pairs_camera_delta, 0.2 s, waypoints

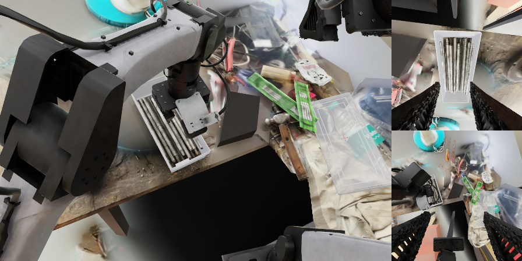R 193 -140 376, -19 -1 98, 98 -10 18, 94. L -39 -40 625, -12 48 87, -86 38 -33, 55. Camera 663, 13 -47 -87

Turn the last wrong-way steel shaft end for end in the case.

R: position x=+0 y=+0 z=+0 | L: position x=+1 y=-5 z=-8 rotation rx=+0.6 ry=+0.2 rz=-0.6 grip=+1
